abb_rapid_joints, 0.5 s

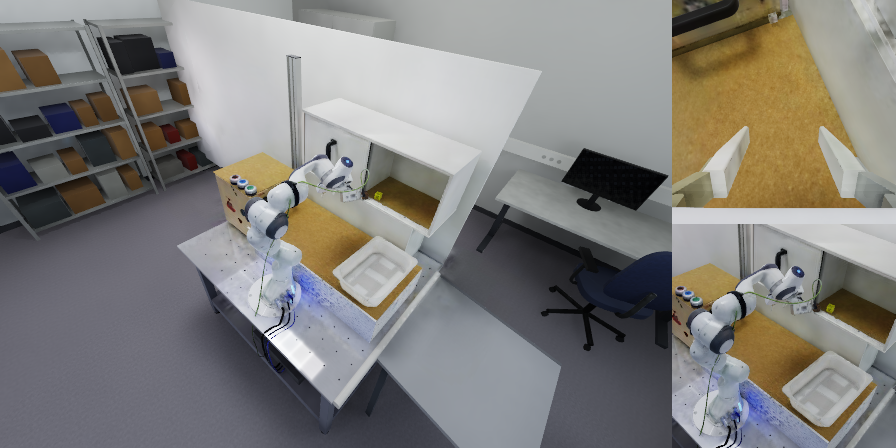R joints 16 -31 -18 -127 18 103 -27, 419 53 273, 13 46 -88, 94 -34 -4, 68. Camera -615 -879 1257, 58 48 -66, 67 -74 6
MoveAbsJ [16.0,-31.2,-18.3,-126.8,18.2,103.3,-26.9], vmax, fine, tool0;
g_MoveTo 68.2;

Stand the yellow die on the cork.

MoveAbsJ [16.6,-23.7,-28.3,-118.9,21.5,98.9,-39.0], vmax, fine, tool0;
g_MoveTo 67.3;
